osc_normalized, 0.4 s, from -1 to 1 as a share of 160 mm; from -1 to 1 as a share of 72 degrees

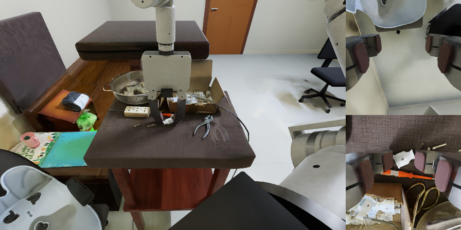R 483 -310 11, 0 0 -100, 59 81 0, 42. L 443 441 -26, -6 -1 -100, -65 -76 5, 102. Base. Head -35 40. Camera 48 -35 475, 63 -43 -65, -57 -82 0

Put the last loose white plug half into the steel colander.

[-0.013, -0.024, 0.028, -0.004, 0.006, -0.003, 0.18, 0.000, 0.000, 0.000, 0.000, 0.000, 0.000, -1.00, 0.000, 0.000, 0.000, 0.000, 0.000]
